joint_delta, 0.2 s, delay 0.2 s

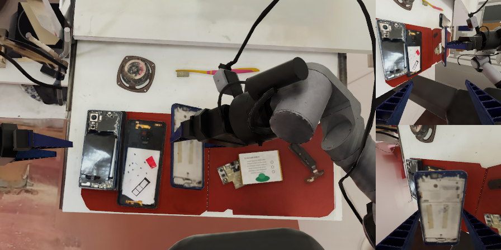R joints -35 -31 26 -108 -68 84 -36, 323 0 96, 4 62 -79, -10 -78 -62, 77. L joints -17 70 -10 -87 130 84 90, 315 227 192, 0 -87 -49, -1 -49 87, 94. Camera 154 19 1080, 20 -2 -98, -9 -100 0

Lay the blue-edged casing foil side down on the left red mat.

R385553609538610607638483 L500500500500500500500501
